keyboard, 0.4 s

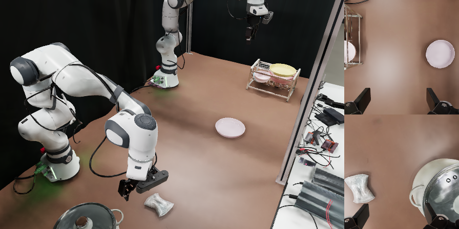R -133 866 652, -15 99 -2, -78 -13 -61, 88. L 461 633 1551, 5 100 -3, -50 0 -86, 88. Camera 1122, 0 60 80, 100 0 0

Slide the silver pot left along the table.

R> a26 f34 w10 k2 e3 j1
